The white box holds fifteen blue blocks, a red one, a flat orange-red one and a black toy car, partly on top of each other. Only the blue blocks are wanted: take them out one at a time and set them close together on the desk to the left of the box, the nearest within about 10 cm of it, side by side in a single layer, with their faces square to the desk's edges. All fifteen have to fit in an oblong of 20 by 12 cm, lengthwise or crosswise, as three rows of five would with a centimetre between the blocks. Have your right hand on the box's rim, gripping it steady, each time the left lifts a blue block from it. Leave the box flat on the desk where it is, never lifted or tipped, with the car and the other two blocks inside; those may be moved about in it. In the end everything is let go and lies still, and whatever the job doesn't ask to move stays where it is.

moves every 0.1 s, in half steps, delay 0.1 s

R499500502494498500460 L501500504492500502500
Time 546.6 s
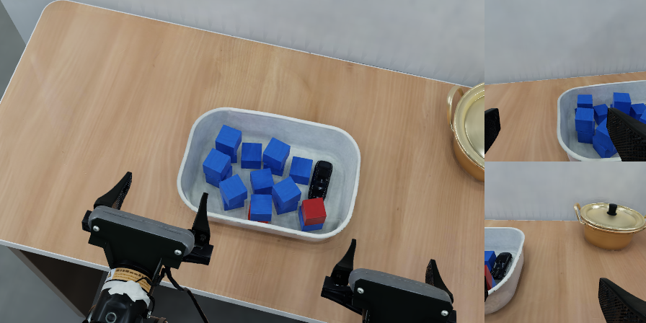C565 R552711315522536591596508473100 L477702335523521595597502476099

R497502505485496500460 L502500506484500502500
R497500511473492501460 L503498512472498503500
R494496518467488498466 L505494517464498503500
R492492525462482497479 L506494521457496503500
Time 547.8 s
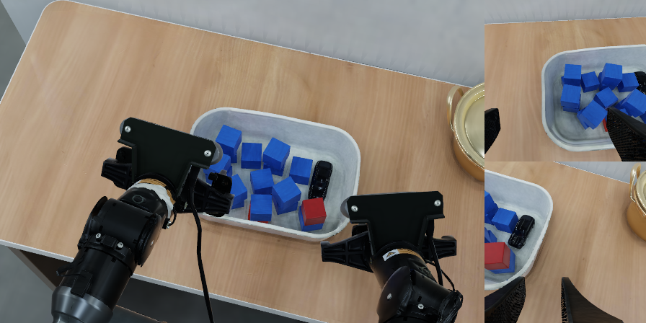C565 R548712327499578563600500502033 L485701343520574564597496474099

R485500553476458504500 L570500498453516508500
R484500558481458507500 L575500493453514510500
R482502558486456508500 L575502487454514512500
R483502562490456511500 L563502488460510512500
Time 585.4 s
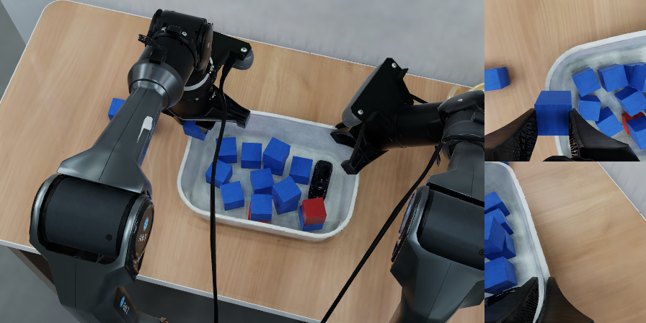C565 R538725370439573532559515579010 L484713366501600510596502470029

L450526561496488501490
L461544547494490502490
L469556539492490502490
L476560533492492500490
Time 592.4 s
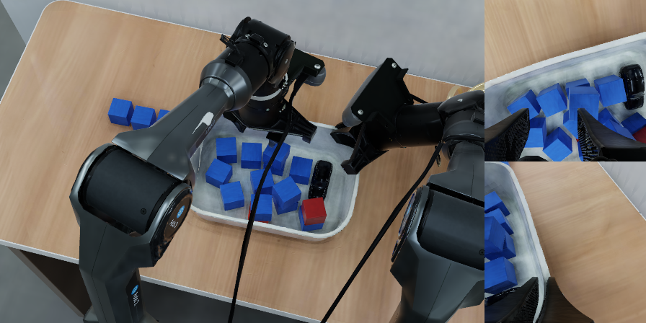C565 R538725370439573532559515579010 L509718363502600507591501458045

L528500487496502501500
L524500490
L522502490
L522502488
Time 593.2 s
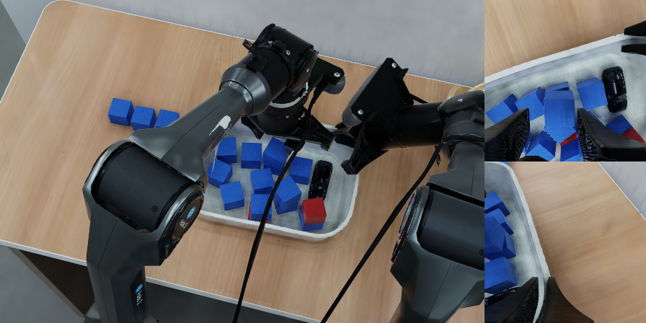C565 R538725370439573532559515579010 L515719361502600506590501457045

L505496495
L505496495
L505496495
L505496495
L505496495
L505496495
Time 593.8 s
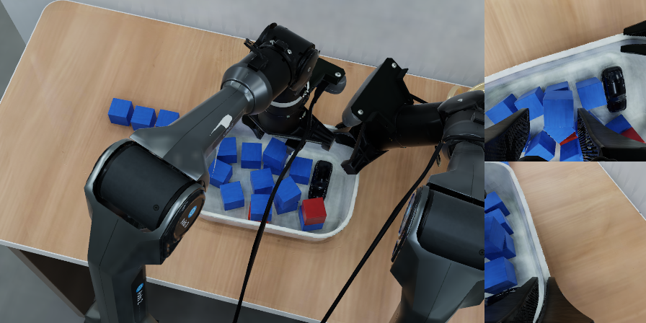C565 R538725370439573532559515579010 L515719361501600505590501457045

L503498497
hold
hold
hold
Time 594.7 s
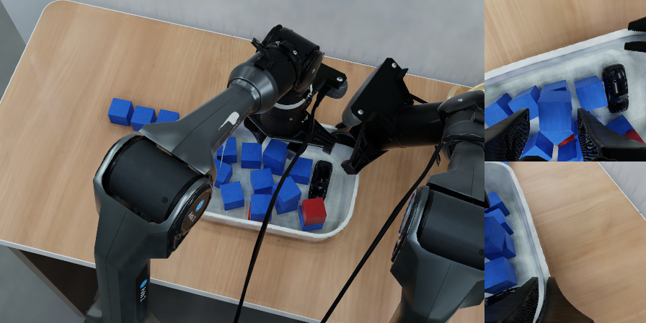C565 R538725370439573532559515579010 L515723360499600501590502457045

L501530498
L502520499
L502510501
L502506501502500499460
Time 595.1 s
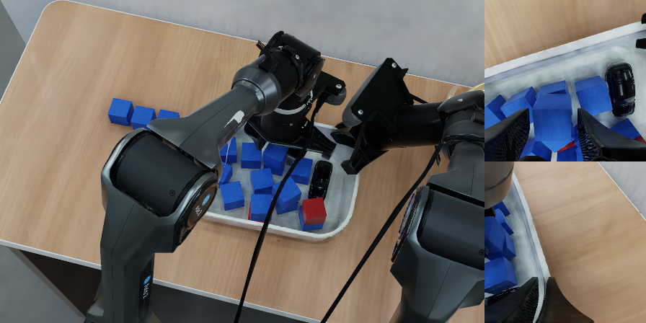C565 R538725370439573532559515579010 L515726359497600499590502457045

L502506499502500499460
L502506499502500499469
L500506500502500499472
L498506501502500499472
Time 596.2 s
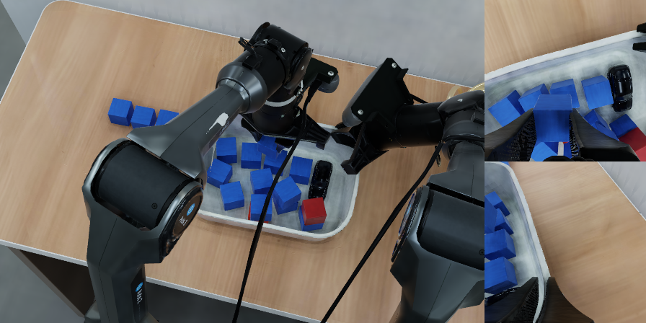C565 R538725370439573532559515579010 L512719361501600505592501460029

L406482514504492499490
L405488514502492501490
L405492514502490501490
L406494514502490501490
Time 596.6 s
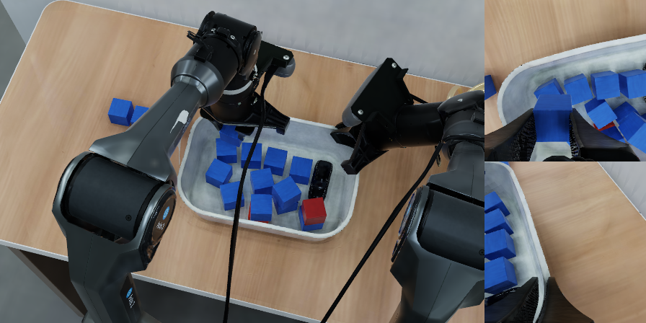C565 R538725370439573532559515579010 L497716364501600506594501466029

L436496508
L436496508501496502490
L428496510501496502490
L412496512501494502490
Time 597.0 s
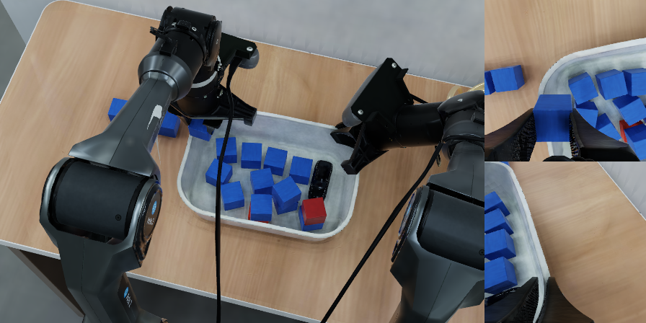C565 R538725370439573532559515579010 L486716367501600506596501472029

L406506514499490502490
L408514513497490503490
L412520512495492503490
L426536511492494502490
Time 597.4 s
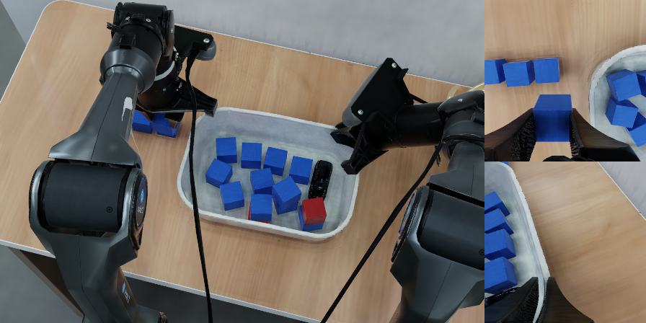C565 R538725370439573532559515579010 L472717369500600504598501479029

L441544511494496502490
L453544510496496501490
L467534509
L479532506
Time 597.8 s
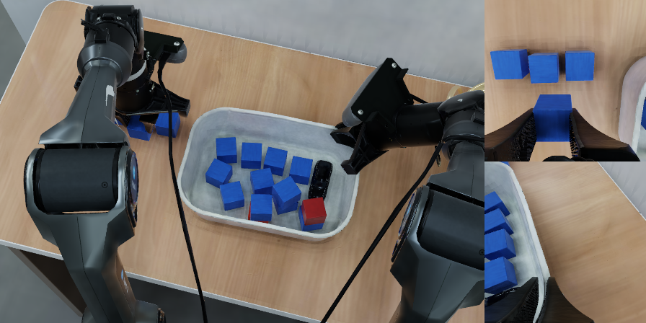C565 R538725370439573532559515579010 L463723370500600499599500483029

L486532504501502502490
L490532503
L490530501
L490526501
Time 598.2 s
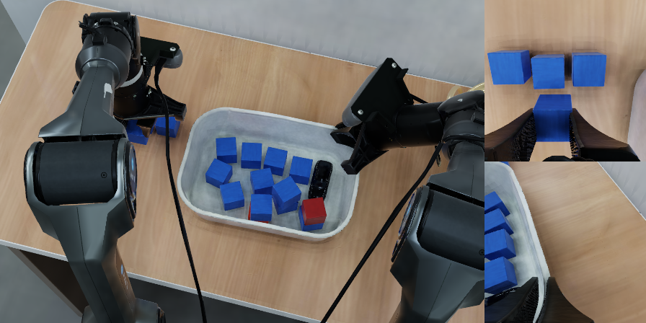C565 R538725370439573532559515579010 L462728370500600499599500484029

L490524501
L490524501
L490524501501502502490
L490518501
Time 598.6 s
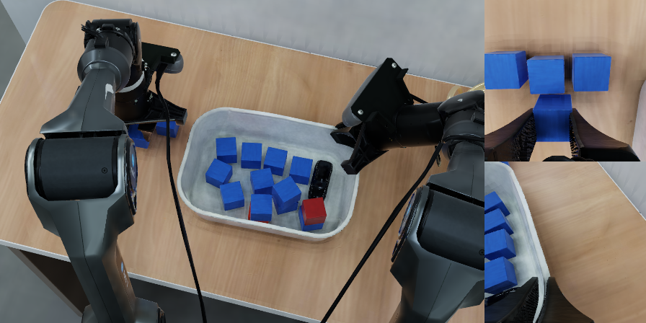C565 R538725370439573532559515579010 L462731370500600499599500484029

L490512501
L492508500
L492506500
L494504500
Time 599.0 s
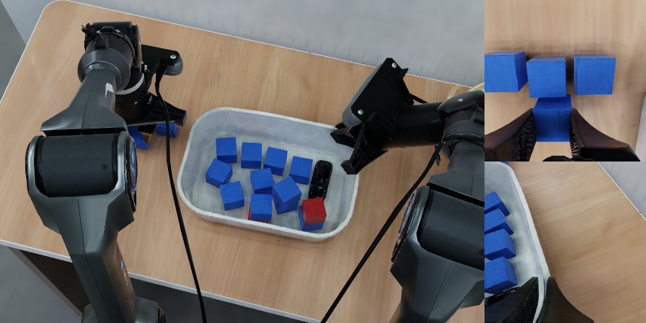C565 R538725370439573532559515579010 L461732371500600498599500484029

L494504500
L494504500
L496504499
L496502499
L496502499
L493502498
L493502498
L496504499
L496502499
L496502499
L494502500
L494502500
L496502499
L496502499
L496502499
L494502500
L496502499
L496502499
L496502499
L496502499
L496502499
L496500499
hold
L496510501
L496520501
L496518499500502500514
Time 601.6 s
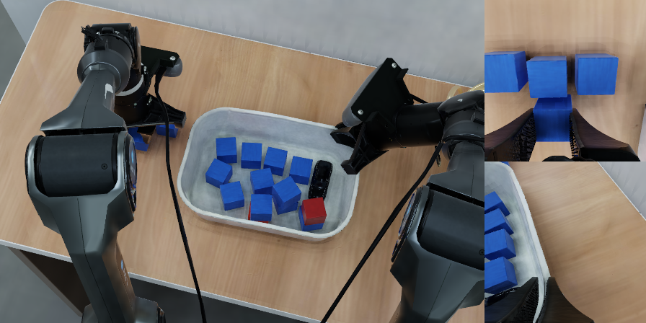C565 R538725370439573532559515579010 L461733371500600499599500484029

L496512499500502500509
L496504499500502500507
L496502501
hold
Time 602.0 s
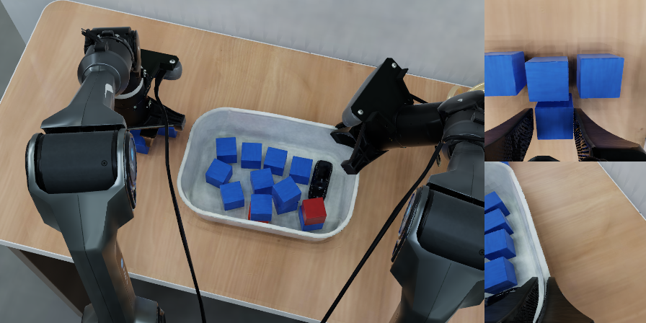C565 R538725370439573532559515579010 L461735370500600498599500483038

hold
L498478499
L498456501
L514432492502508499500
L529414484504514499500
L551424472507524496507
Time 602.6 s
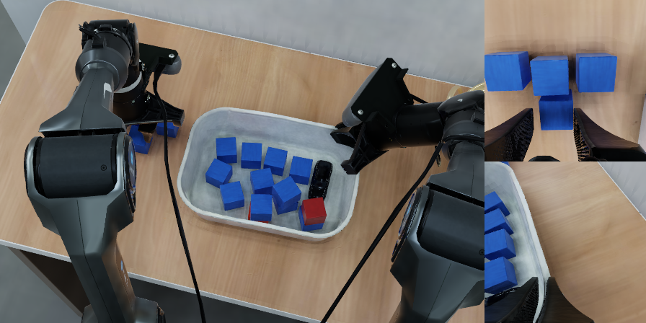C565 R538725370439573532559515579010 L461730370500600499598500482038

L570442465507532496507
L571460463507530494500
L576476458504530493500
L579484455504532493500
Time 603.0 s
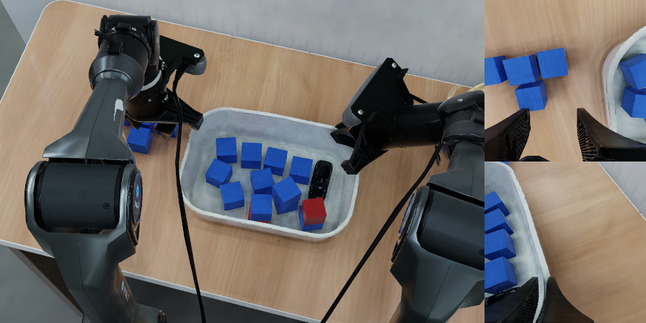C565 R538725370439573532559515579010 L470721366501600503594500467044

L580488457506532492500
L582490456508534492500
L582492458510534491500
L579492463510532491500
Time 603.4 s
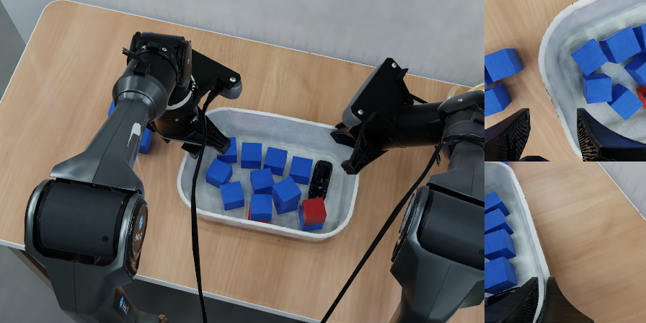C565 R538725370439573532559515579010 L482720358505600504587498450044

L581492462510532491500
L583492462510532491500
L581492462510532491500
L581492461510532491500
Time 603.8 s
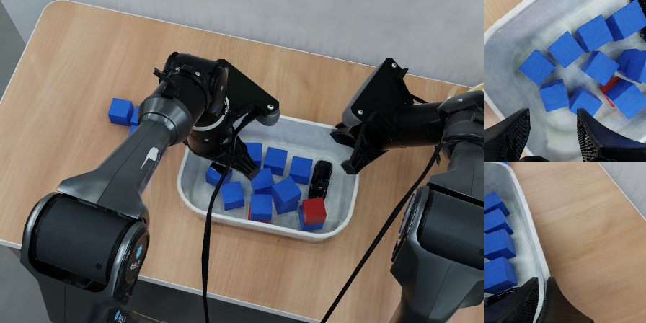C565 R538725370439573532559515579010 L494720352509599507576498435044

L577492463510530491500
L572492465508526492500
L557492473506520492500
L548492477505514495500
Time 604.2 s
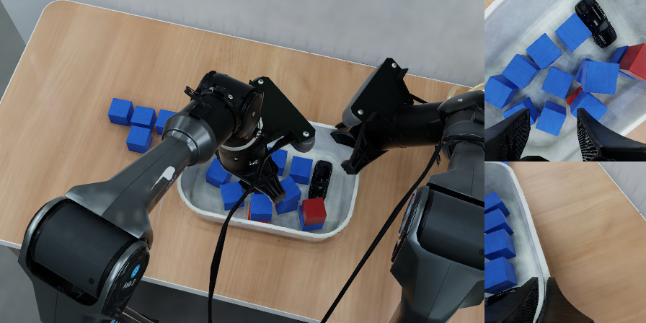C565 R538725370439573532559515579010 L505720346513599509564499423044

L541492481505508495500
L535492483503506495500
L529492486503502495500
L524492490
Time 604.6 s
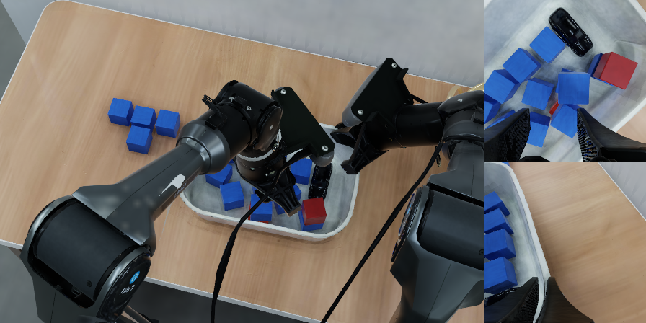C565 R538725370439573532559515579010 L511719343514599509558499419044

L523492492503500495500
L523492494
L523492494503502497500
L521492494
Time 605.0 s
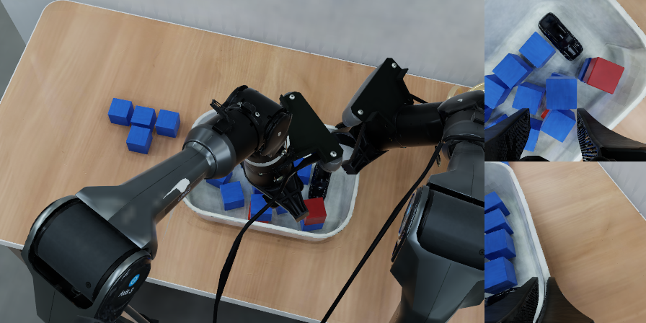C565 R538725370439573532559515579010 L514719341515599509558498418044

L516492500
L511494503
L507494504
L507494504
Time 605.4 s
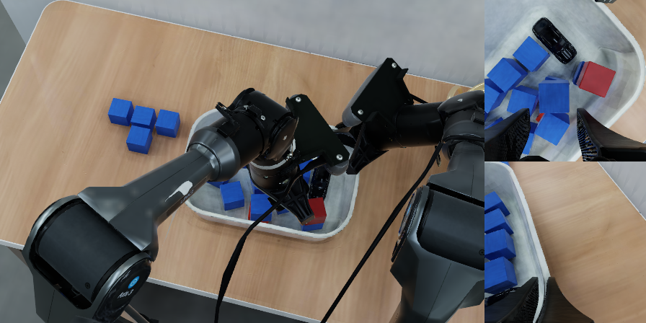C565 R538725370439573532559515579010 L515719340515598509557498418044

L507496504
L507496504
L505496505
L505496503
L505496503
L505496505
L505496505
L505496505
L505496503
L505496503
L505496503
L505496503
L505496503
L505496503
L502496501
L502498501
hold
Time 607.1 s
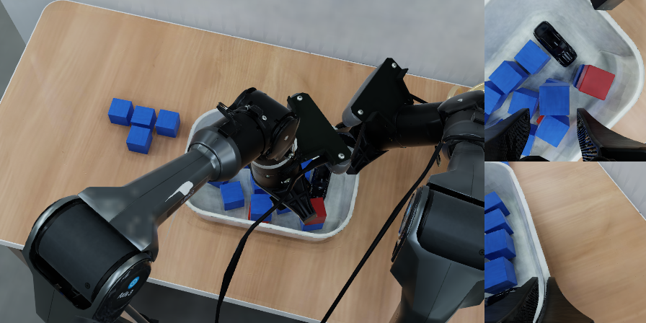C565 R538725370439573532559515579010 L516718341516598510557499418044

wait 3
L502514501
L505528503
L505540503
L502550499
L499542496
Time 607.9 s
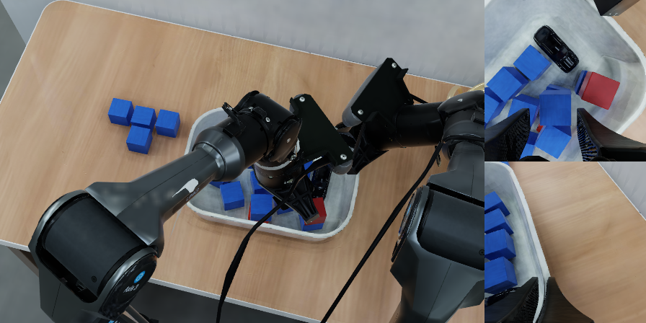C565 R538725370439573532559515579010 L517722342517598511557499418044

L499534496
L497520495
L497512495
L496508493498500501460
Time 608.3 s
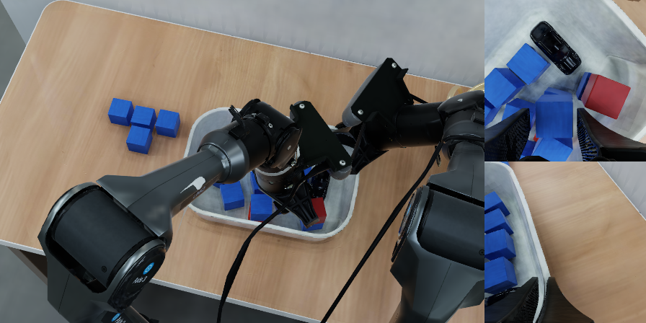C565 R538725370439573532559515579010 L518726342517598511557500418044

L496508493498500501460
L496508493498500501470
L494508493498500501472
L494508493498500501472
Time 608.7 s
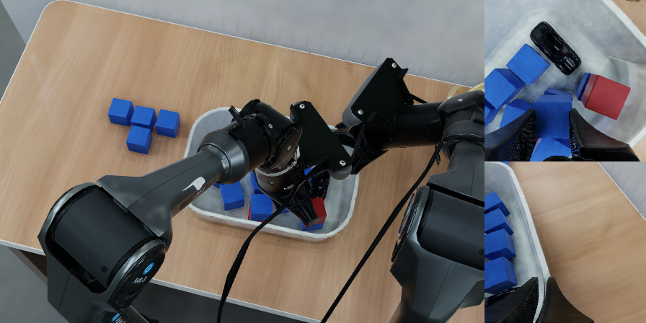C565 R538725370439573532559515579010 L518726342517598511557500418029

L494508493498500501472
L492486494
L490464494
L470450504498496501490
L450438515498492501490
L430450524498484501490
L421464529498478501490
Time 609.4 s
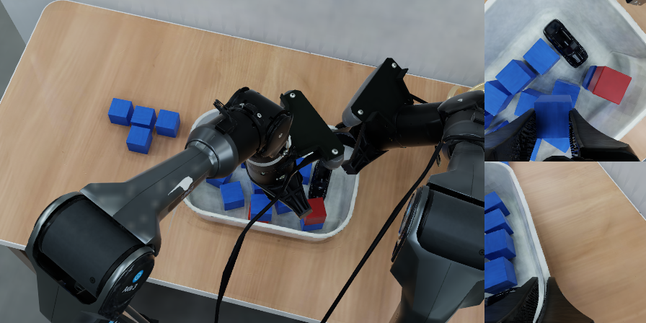C565 R538725370439573532559515579010 L513720344516598511560499420029

L422474526500476500490
L422482526499476498490
L420486527499476498490
L420492525498476499490
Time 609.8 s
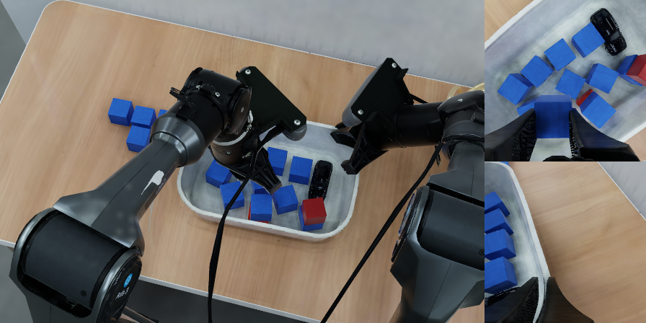C565 R538725370439573532559515579010 L501716351514598514571500430029

L419496523496476499490
L419496521496476499490
L423496520498476499490
L422494524498476499490
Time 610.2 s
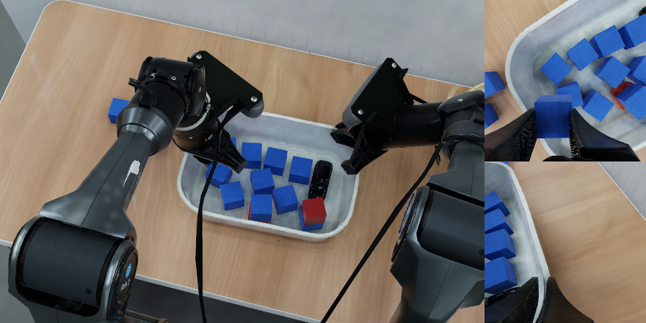C565 R538725370439573532559515579010 L487716356512598516581500441029

L422494526498474499490
L425494528498476499490
L423498528498476499490
L423500528495476497490
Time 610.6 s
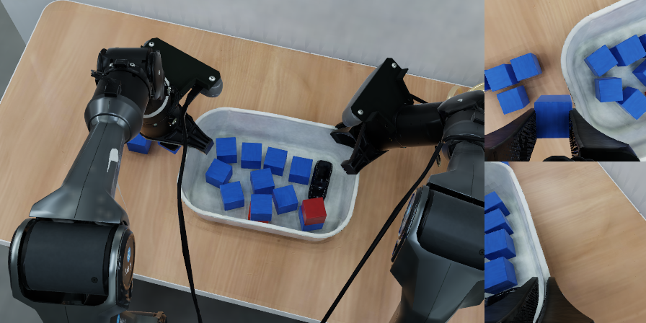C565 R538725370439573532559515579010 L474715361509598518589500454029

L425502528495476497490
L426510527497474497490
L426518527497474497490
L433522528498476499490
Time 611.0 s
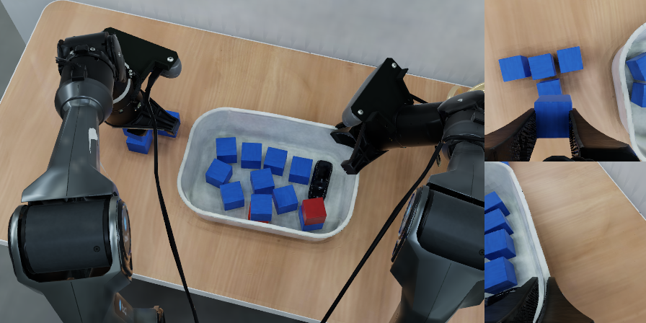C565 R538725370439573532559515579010 L461717367506598518595500468029

L443534527499480498490
L457540524501484498490
L465540517502488499490
L478530510501490498490
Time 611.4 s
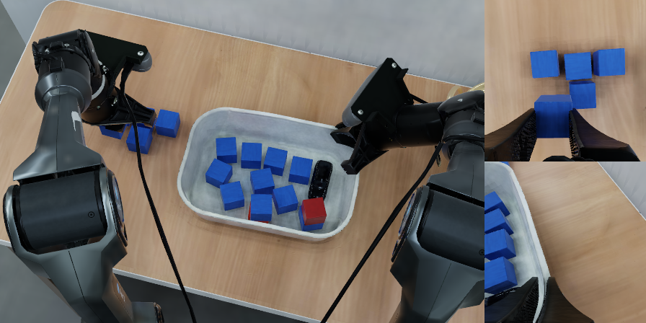C565 R538725370439573532559515579010 L452722371505598518598499479029

L488530503499494498490
L496530499
L499528498
L499526498
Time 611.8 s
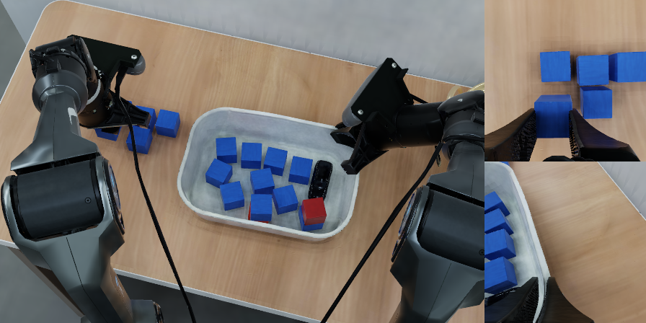C565 R538725370439573532559515579010 L450727372504598519598500481029

L499522498
L499522498
L499522498
L501520498
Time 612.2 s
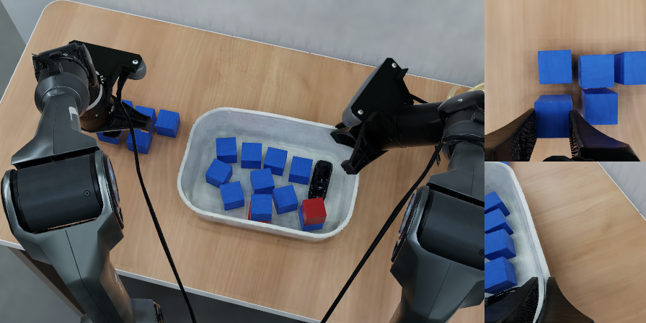C565 R538725370439573532559515579010 L450730372504598519598500482029

L501514496
L501508496
L501506496
L501504496
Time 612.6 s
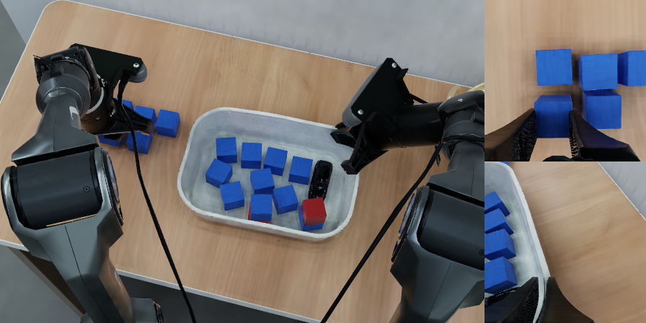C565 R538725370439573532559515579010 L450732372504598519598500482029

L501504496
L501504496
L501504496
L501504496
L501504496
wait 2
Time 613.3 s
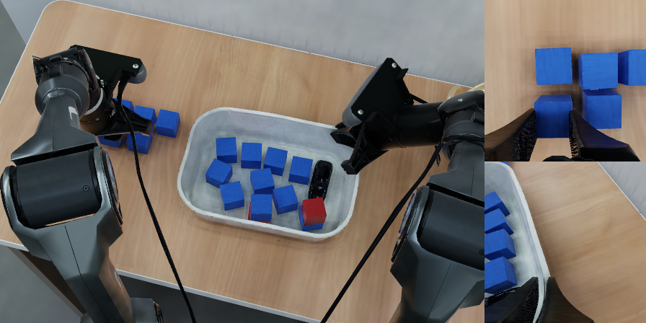C565 R538725370439573532559515579010 L450733372504598519598499482029

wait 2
L508504500
L515510500
L511512501
L509514502
L505508503502498499514
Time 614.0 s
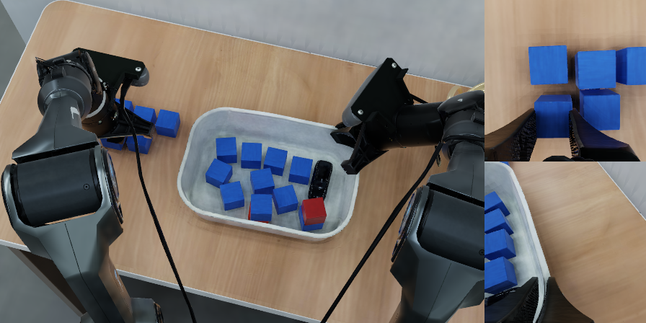C565 R538725370439573532559515579010 L451734371505598518598499481029

L505504503502498499506
L504502501
hold
L504500501
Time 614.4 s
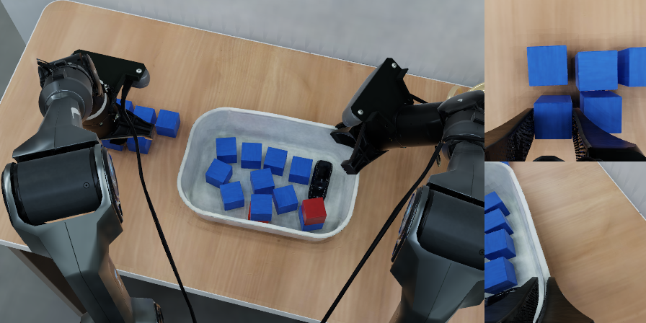C565 R538725370439573532559515579010 L451735371505598519598499482035

L504498501
L504498501
L502476501
L502454501
L510432497500496500500
L517416494498496501500
L541426481496488501506
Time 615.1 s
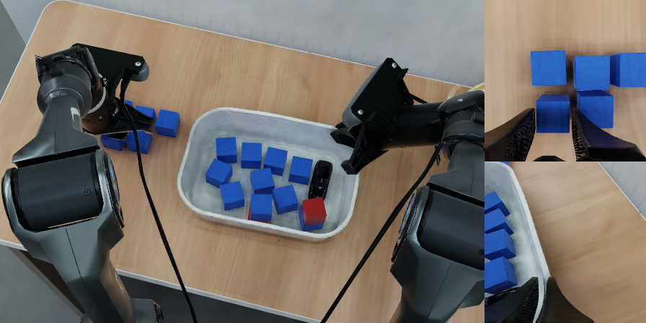C565 R538725370439573532559515579010 L452730372505598519599498483035

L558440468492482502506
L559456464492480502500
L560470462490478503500
L565480456488476503500
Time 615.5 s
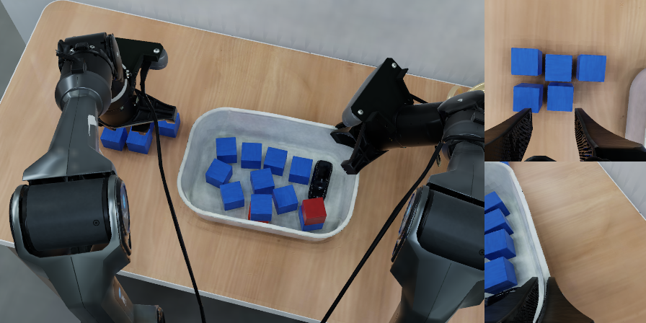C565 R538725370439573532559515579010 L461721369504599516600498492040

L572488452488474503500
L548490463490480503500
L546492463492480502500
L554492461490478503500
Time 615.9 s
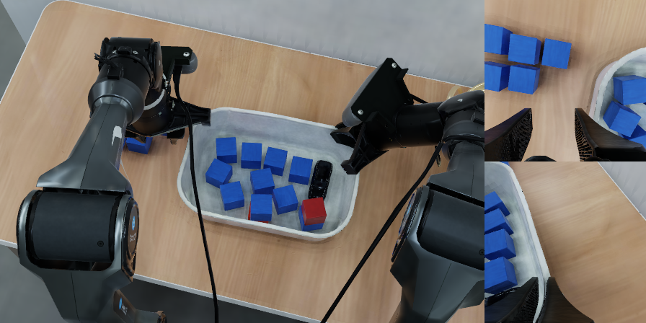C565 R538725370439573532559515579010 L472720363502599511600498504040

L569494455490474503500
L549492465493482504500
L546494463493480504500
L552496462491478504500
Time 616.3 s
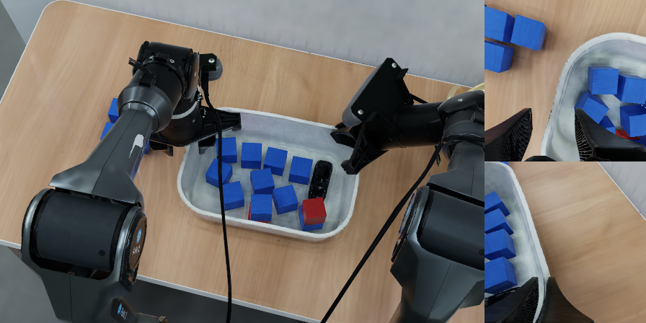C565 R538725370439573532559515579010 L482720359501600507599498515040

L563496457490474503500
L545496466493480504500
L540502469493484504500
L535506474495488503500
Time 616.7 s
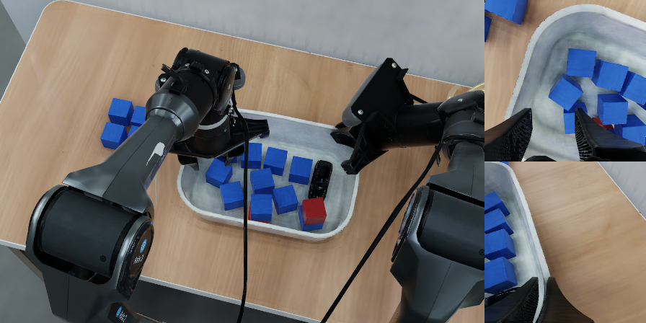C565 R538725370439573532559515579010 L491720354499600503597500526040

L535508474495488503500
L529508478495490503500
L520508482495492503500
L511512487497496503500
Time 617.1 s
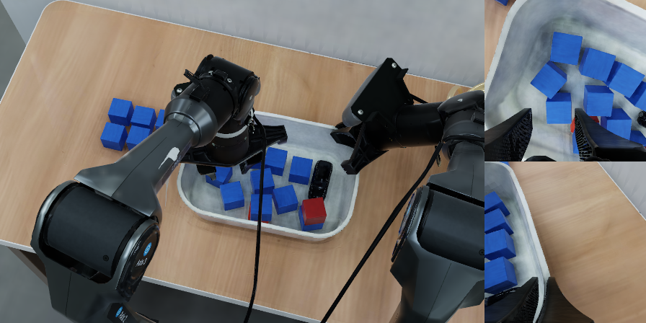C565 R538725370439573532559515579010 L497721351499600501595501531040

L506516490
L502518493
L503520495
L503518497
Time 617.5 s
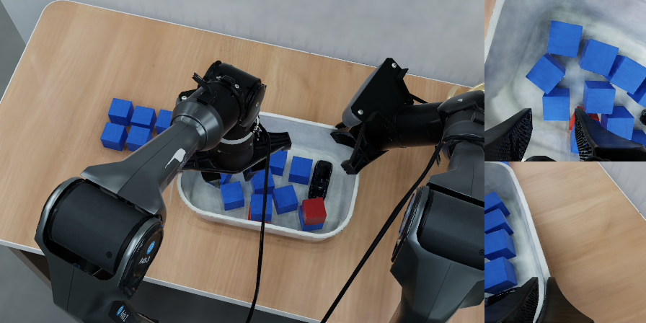C565 R538725370439573532559515579010 L498724349497600500595503532040

L505518497
L504514499
L502508499
hold
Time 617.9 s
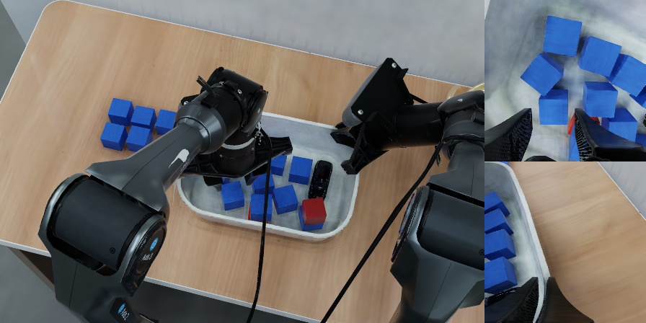C565 R538725370439573532559515579010 L499726349497600500595503532040

hold
hold
hold
hold
hold
